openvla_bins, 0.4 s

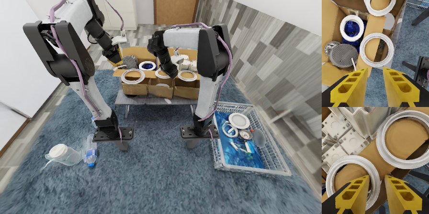R 64 -197 665, 32 34 89, 64 61 -46, 32. L -217 -252 574, 35 42 84, 25 82 -52, 31. Camera 799, 2 -61 -79

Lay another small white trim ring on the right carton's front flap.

128 128 128 128 128 128 86 128 128 128 128 128 129 80
